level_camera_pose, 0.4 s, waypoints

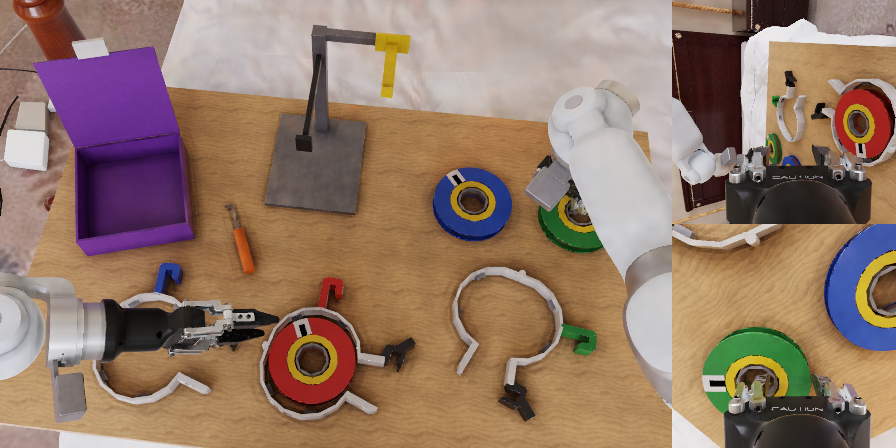R 365 962 517, 19 97 18, -71 0 70, 54. L -89 787 247, 89 43 16, -43 90 -4, 53. Camera 1072, 0 90 44, 100 0 0
R591741379519597518429500570054 L478697312589543516457590496053

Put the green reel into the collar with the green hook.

R591740380518596519429500570000 L478697312589543516457590496054
